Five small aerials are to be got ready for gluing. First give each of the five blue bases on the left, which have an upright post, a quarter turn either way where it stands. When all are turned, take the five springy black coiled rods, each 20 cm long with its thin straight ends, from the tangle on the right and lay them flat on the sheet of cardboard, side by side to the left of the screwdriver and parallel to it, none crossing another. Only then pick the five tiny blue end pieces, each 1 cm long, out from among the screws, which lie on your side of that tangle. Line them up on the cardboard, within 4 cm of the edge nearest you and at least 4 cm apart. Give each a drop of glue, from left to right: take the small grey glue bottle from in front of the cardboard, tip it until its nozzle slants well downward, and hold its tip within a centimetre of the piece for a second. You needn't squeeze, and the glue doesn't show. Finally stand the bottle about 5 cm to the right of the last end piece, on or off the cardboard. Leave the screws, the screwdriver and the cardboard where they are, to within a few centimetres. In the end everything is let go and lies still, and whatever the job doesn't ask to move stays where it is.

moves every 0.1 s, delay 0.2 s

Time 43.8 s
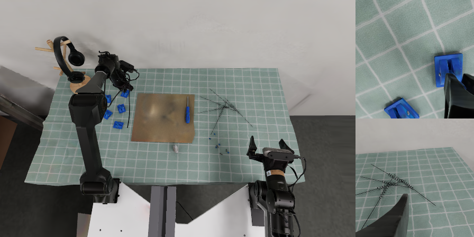C568 R580678301509536593599501490100 L428719375499600500574501433010

L498497500500570502500
L498497500500570502500
L498500500499547502500
L498503500499524501500
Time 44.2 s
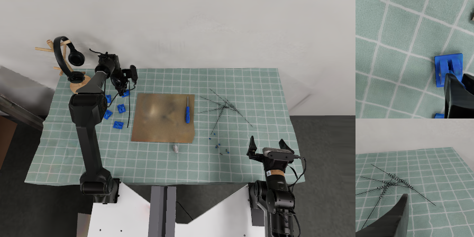C568 R580678301509536593599501490100 L428719375499600501504501400010

L498502500499507501517
L498501499499502500517
L498493500499501500510
L498484500
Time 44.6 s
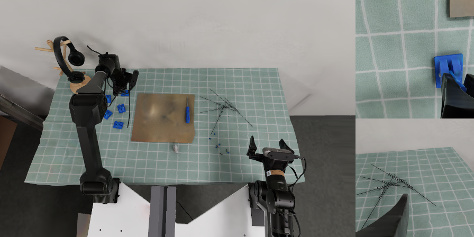C568 R580678301509536593599501490100 L428720375499600500483500401025

L498475500
L498467501
L487468496
L476472492
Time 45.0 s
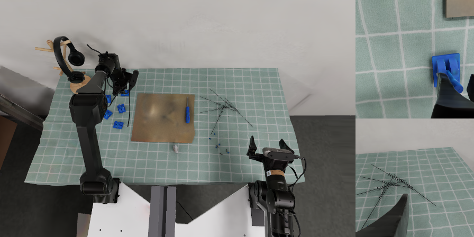C568 R580678301509536593599501490100 L428717374499600500483499401026

L467481487500499501500
L461489483
L471493486
L475496488
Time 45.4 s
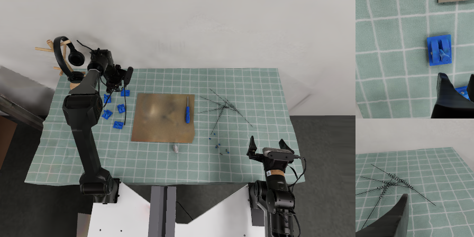C568 R580678301509536593599501490100 L420711372499600501483501401026

L477496491
L478497492
L481496494
L483497495
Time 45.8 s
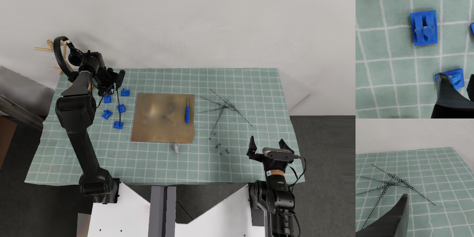C568 R580678301509536593599501490100 L414712369499600499483499401026

L487498496
L489499496
L489499497
L489498497500499500500
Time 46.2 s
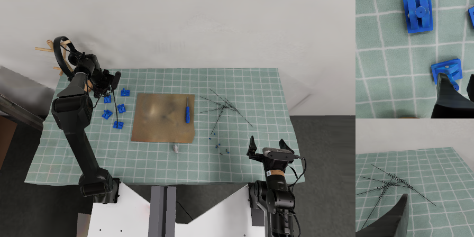C568 R580678301509536593599501490100 L410713367499600499483499401026

L489498497
L491498497
L494498498
L496498498
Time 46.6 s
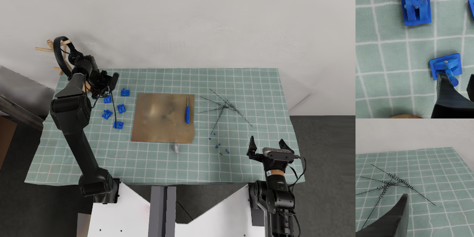C568 R580678301509536593599501490100 L407714367499600500483499401026

L497497499
L497497499
L497497499
L497497500
L498497500
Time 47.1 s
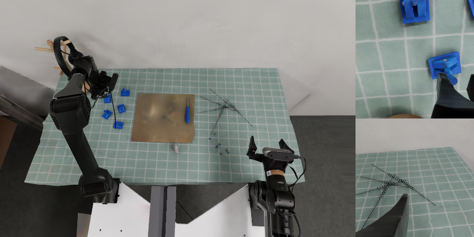C568 R580678301509536593599501490100 L407714366499600499483499401026

L499497500
L499497501
L500498501
hold
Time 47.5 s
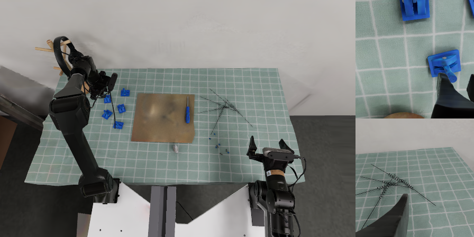C568 R580678301509536593599501490100 L406714366499600500484500401026

hold
L499507500
L499515501
L498521501
L498527500
L499523498
L500517497
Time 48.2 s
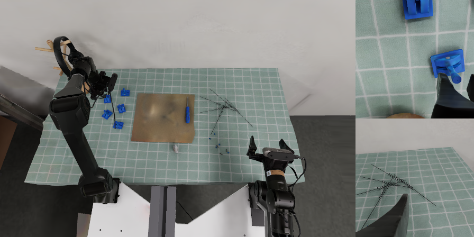C568 R580678301509536593599501490100 L406717367499600501484501401026

L500510498
L500508498
L500508497499499500481
L500507497499499500481
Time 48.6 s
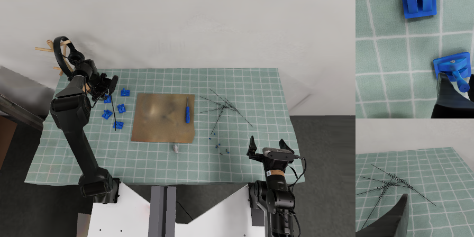C568 R580678301509536593599501490100 L405719367499600501484501401026

L500506498499500500492
L500505498
L501505498
L501505498
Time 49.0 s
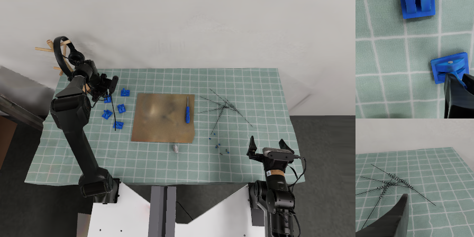C568 R580678301509536593599501490100 L405720367499600501484501401010

L500499498
L500494498
L501495498500477499500
L500496499500454499500
L500496499500437499500
L500496500500431499500
L500496500500430498500
L501496500500430498500
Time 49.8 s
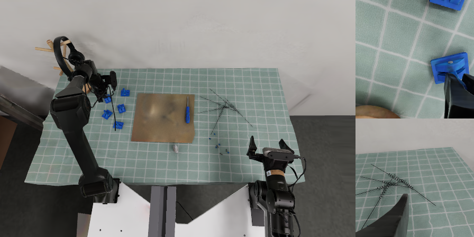C568 R580678301509536593599501490100 L406720366499600500541500409010

L501496500500430499500
L500496499500430499500
L501499499500453499500
L501501500500476500500
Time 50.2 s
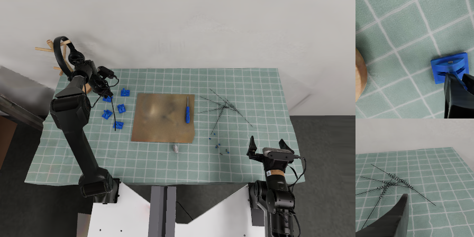C568 R580678301509536593599501490100 L406720366499600499594500465010

L501501499500493500517
L501500499500498500517
L501499500500522501510
L500497502501545501500
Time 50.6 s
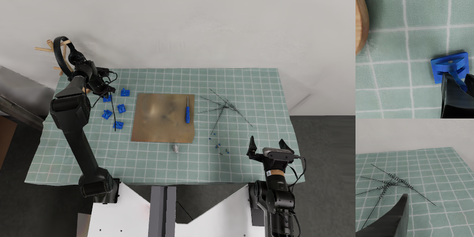C568 R580678301509536593599501490100 L406721365500600498599500485025

L500496503501563501500
L500496503501569502500
L500489503501547501500
L500481503501525501500
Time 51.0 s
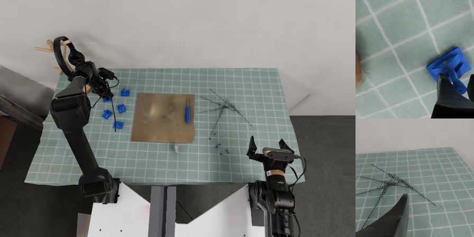C568 R580678301509536593599501490100 L406721365499600498575499433025

L499472503501508501500
L499464504502503501500
L501466497502509501500
L502473489502516501500
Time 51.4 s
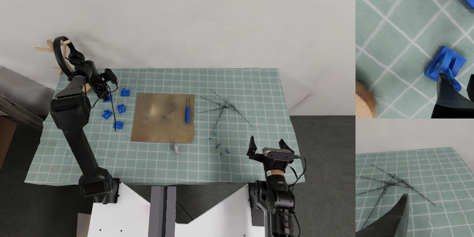C568 R580678301509536593599501490100 L406717365499600498559499420025

L503481482501521501500
L504487478500524501500
L504489478501524501500
L503490479502525501500
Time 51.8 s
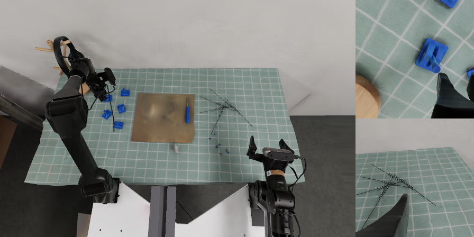C568 R580678301509536593599501490100 L407712359500600497542498409025

L503492480502525501500
L503494481502524501500
L501494488502517501500
L501496491503515501500
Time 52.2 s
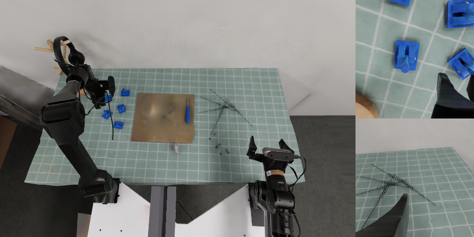C568 R580678301509536593599501490100 L408711352500600497516497401025

L500497492503513501500
L501498491502513501500
L500497494502511501500
L500497496502510501500
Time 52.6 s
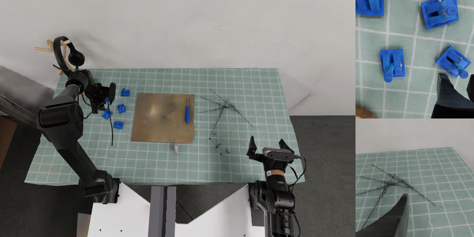C568 R580678301509536593599501490100 L409712348500600498501498400025

L500498497502509501500
L500498496502509501500
L500499496502509501500
L499497497502507501500
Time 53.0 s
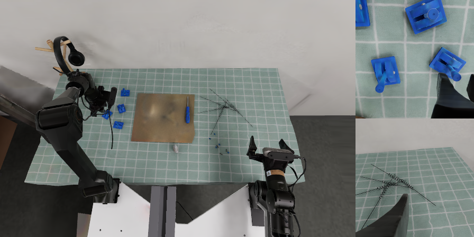C568 R580678301509536593599501490100 L409714345500600499491499400025

L499496500502505501500
L499494502
L499493502
L499493502
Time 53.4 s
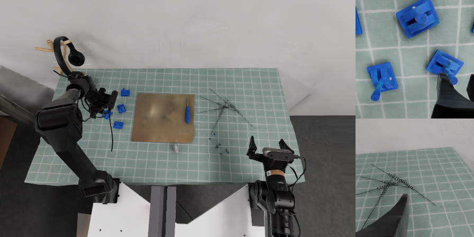C568 R580678301509536593599501490100 L409715344499600499485499401025

L499494502
L499495501
L499497501
L499498500
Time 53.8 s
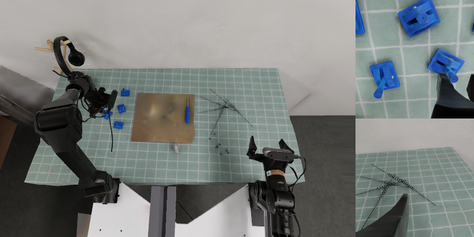C568 R580678301509536593599501490100 L409714345499600501484501401025

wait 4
L499508500
L498516499
L498522499
L498526499
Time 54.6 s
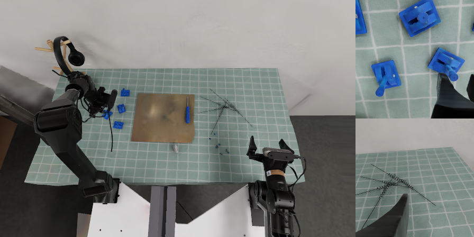C568 R580678301509536593599501490100 L409714345499600501484501401025

L499520499
L499513500
L500508499
L500506499
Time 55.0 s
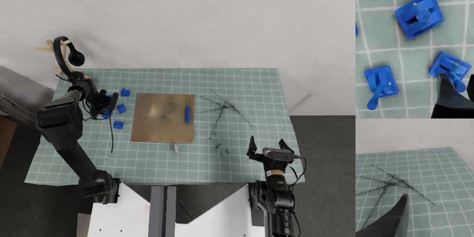C568 R580678301509536593599501490100 L408719345499600502484501401025

L500506499499499500481
L500506498499499500481
L500505499499499500493
L500505499
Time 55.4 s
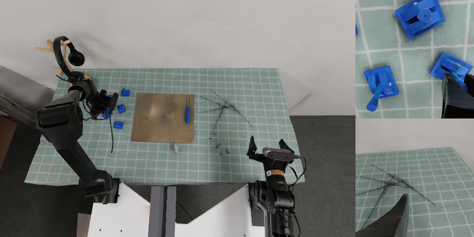C568 R580678301509536593599501490100 L408720345499600501484501401010

L500505498
L500504499
L500499499
L500494499
L500494499499477499500
L500495500499455499500
L500495500500438499500
L500495501500432499500
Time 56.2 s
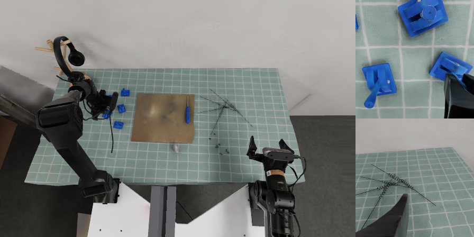C568 R580678301509536593599501490100 L409720345499600500504501400010

L500495501500431499500
L500495500500430499500
L500495500500430499500
L500495500501430499500
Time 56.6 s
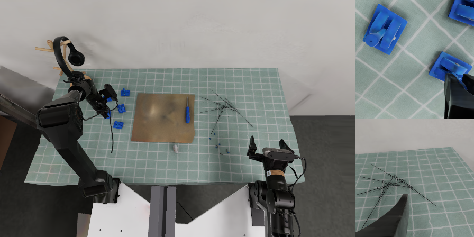C568 R580678301509536593599501490100 L409720344499600499580500440010

L500498501501453499500
L501501500500476499500
L501500500500493499517
L501499500500498500517
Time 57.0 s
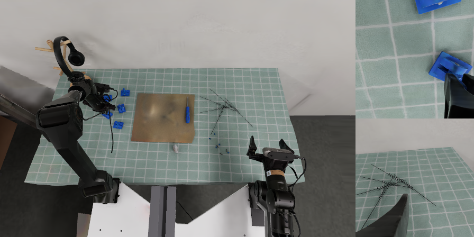C568 R580678301509536593599501490100 L409720344499600499599500485010

R496494504494500504500 L500497494500499500510
R493488507488500508500 L499494489
R489482515484500511500 L498488481
R487479520482500512500 L496483477
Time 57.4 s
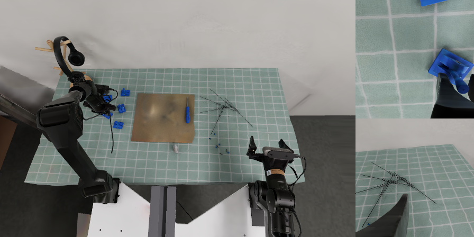C568 R579677302508542590599504489100 L410721341500600496599499486026

R485484527480501512460 L495473475503500500500
R483489531480502511460 L495466475503501500500
R488494524486503508460 L497471483503501500500
R489498526486504505460 L500468488508499502500
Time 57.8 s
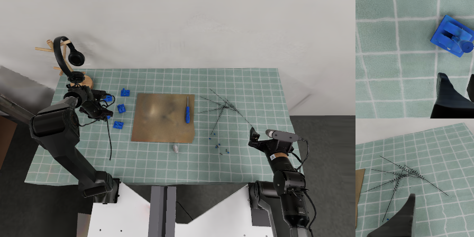C568 R575672310500561579598517487066 L407715333500600498599500487026

R487502531484504505465 L503463490513496504500
R483507536483504505482 L504457490517494505500
R483510537483504504495 L503455491520493506500
R482515535484504503500 L504456490522493506500
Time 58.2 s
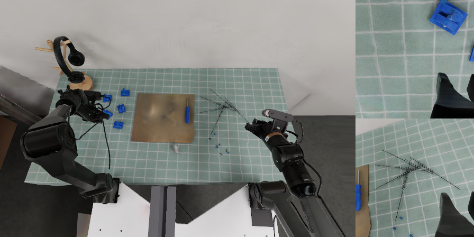C568 R571673320498574567596521479018 L408705327497600507599504490026

R482518533485505502500 L505457488523493506500
R481523530486505501500 L505459485524493505500
R482523529487505500500 L505462483525493505500
R482526527487504499500 L506466482525493505500
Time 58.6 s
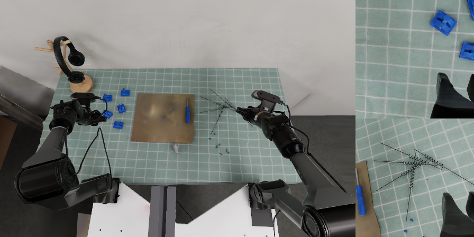C568 R565681331498586552593520470018 L409692322490595529599510500026

R482528526488504499500 L506468482525492505500
R483530523489505498500 L506472482526493504500
R483532521489505498500 L506475482526493504500
R483533519490505497500 L506479483526495503500
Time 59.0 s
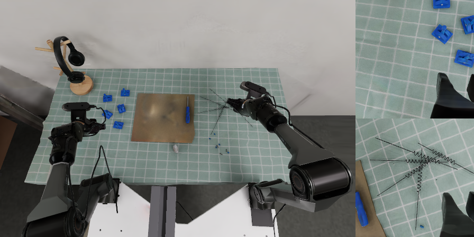C568 R560691340500592539592515463018 L411684314482584552598513512026

R483534517490504497500 L506481484526494502500
R485534514491504497500 L506484486526496503500
R487532511492504497500 L505485489525495502500
R490524508494503497500 L504488493519497502500
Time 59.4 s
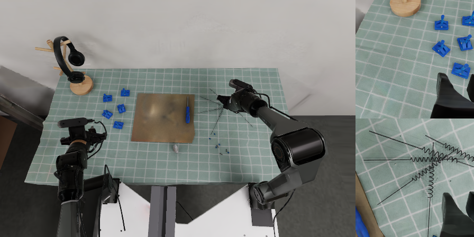C568 R554703346504596528590508458018 L412679307476566571597511522026

R492519506495502497500 L503490495517498502500
R494516505496502497500 L503490496517498502500
R495515504497502497500 L503491496516498502500
R496513503497501497500 L503491497514498501500
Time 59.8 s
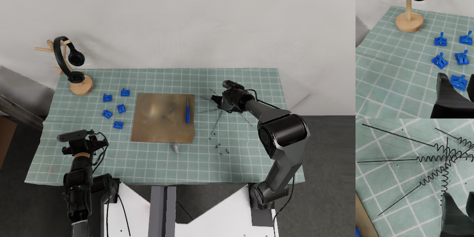C568 R551712348507597521589504455018 L413679304473550582596507527026

R497507503498501498500 L502491499510499501500
R499505500 L502492500509499501500
R501505498 L501491500510499501500
R501506497 L501492500511499501500
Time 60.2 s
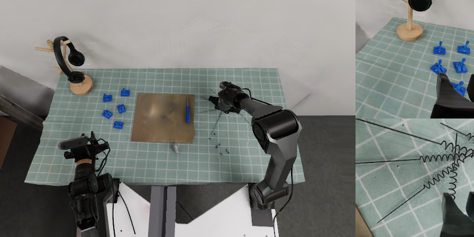C568 R550715349508598520588502453018 L414679303472544585596505529026

R502508495 L501492500511499501500
R501509495 L501492499511499501500
R500507497 L501491500509500501500
R500504499 L501491501506500501500
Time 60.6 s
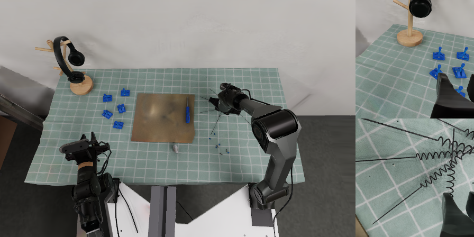C568 R551717347509598518588501453018 L414679303471537588595503530026

L500491501505500500500
L500491501504500501500
L500492501504500501500
L500493501503501501500
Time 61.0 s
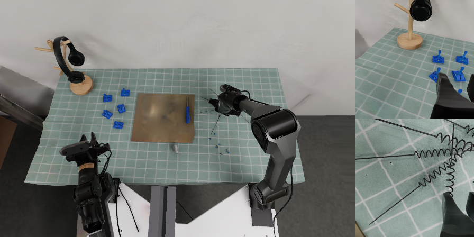C568 R551717346509598518588501453018 L414679303470534589595501531026

L500495501
L501497500
L500498500
hold
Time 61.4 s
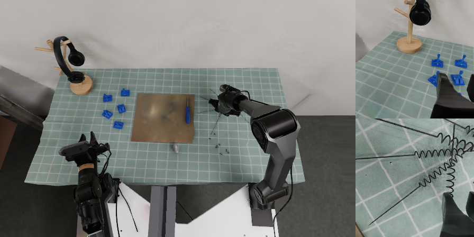C568 R551718347509598519588501453018 L414678303470532590595502531026

hold
hold
hold
hold
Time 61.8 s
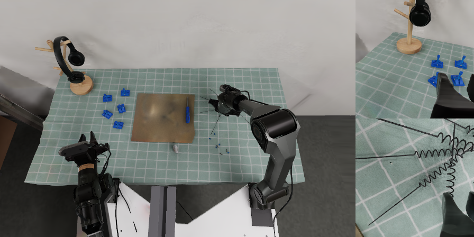C568 R551718347509598519588501453018 L414677303471531590595501531026

hold
R501499502499493499500
R502497504498486499500
R504495507497479499500
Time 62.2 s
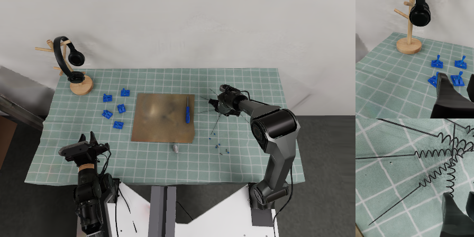C568 R551718347509598518590500457018 L414677303471531590595501531026

R506494509496477499500
R506494509495476499500
R506494507495476498500
R507494506494476498500
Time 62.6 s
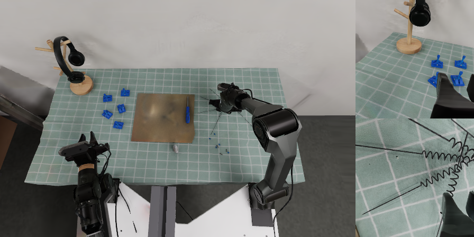C568 R551717349505598518598499478018 L414677303471531590595501531026

R508494506494476498500
R508494506494476498500
R507494506495476499500
R507494506495476499500
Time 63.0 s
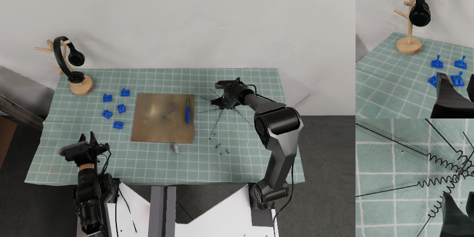C568 R553715352503599513600496506018 L414677303471531590595501530026

R507494506495475499500
R506493506494475499500
R506493506494475498500
R506493505494476499500
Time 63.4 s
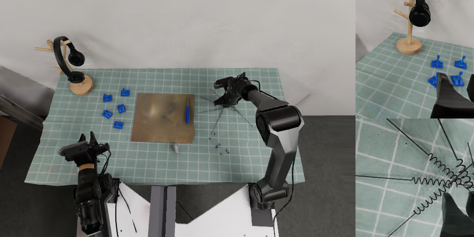C568 R554714354501600509594496534018 L414677303471531590595501530026

R507493505494476499500
R507494504494476499500
R507495504494476499500
R508498501496483500500
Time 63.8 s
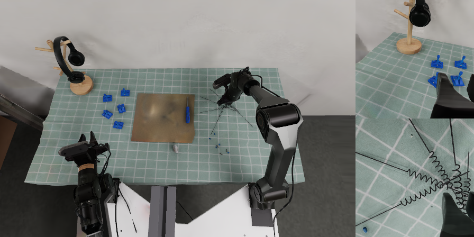C568 R556713356501600504581497559018 L414677303471531590595501530026

R508501499497491500500
R508503498498496501500
R508504497
R509504497
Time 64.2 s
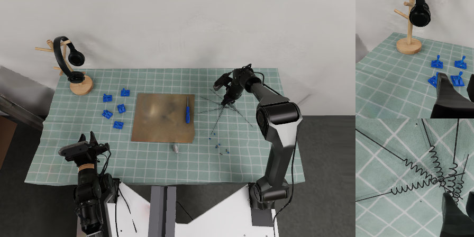C568 R558713357502600501571498571018 L414677303471531590595501531026

R508505496499499501500
R506503498
R503501499
hold
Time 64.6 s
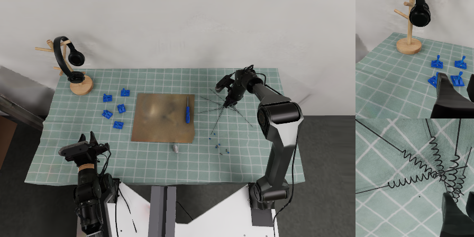C568 R560715355502600499570499572018 L414677303471531590595501530026

hold
hold
hold
hold
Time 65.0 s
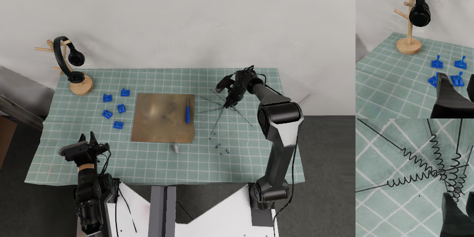C568 R560715355502600499569500572018 L414677303471531590595501530026

hold
hold
hold
hold
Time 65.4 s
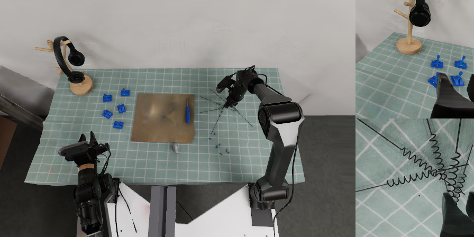C568 R560715355501600499570500572018 L414677303471531590595501530026

R500507501
R500514501
R499518501
R500521500
R499517499
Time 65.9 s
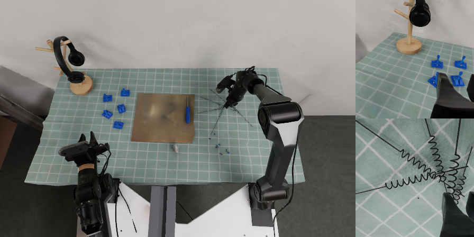C568 R561717355501600500570499572018 L414677303471531590595501530026

R499513499
R499509499
R498506499
R499504498
